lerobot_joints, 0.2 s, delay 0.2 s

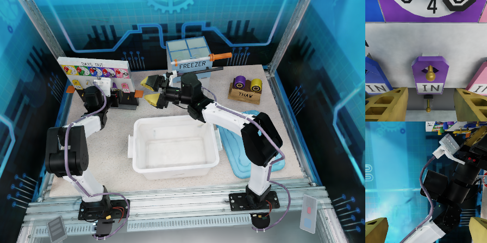R joints 38 106 78 26 -36 89, 365 112 302, 26 97 -2, 0 -2 -100, 73. L joints 2 99 53 24 10 3, 497 290 153, 92 -14 -37, -15 -99 1, 43. Camera -183 2 945, 53 -3 -85, -5 -100 0
{"right_j1.pos": 38.3, "right_j2.pos": 106.3, "right_j3.pos": 78.1, "right_j4.pos": 26.2, "right_j5.pos": -36.2, "right_j6.pos": 88.7, "right_grip.pos": 79, "left_j1.pos": 1.5, "left_j2.pos": 98.9, "left_j3.pos": 53.1, "left_j4.pos": 24.0, "left_j5.pos": 9.9, "left_j6.pos": 2.9, "left_grip.pos": 46}

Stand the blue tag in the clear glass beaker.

{"right_j1.pos": 38.3, "right_j2.pos": 106.3, "right_j3.pos": 78.1, "right_j4.pos": 26.2, "right_j5.pos": -36.2, "right_j6.pos": 88.7, "right_grip.pos": 79, "left_j1.pos": 9.3, "left_j2.pos": 88.1, "left_j3.pos": 49.5, "left_j4.pos": 17.7, "left_j5.pos": 17.4, "left_j6.pos": 6.3, "left_grip.pos": 47}
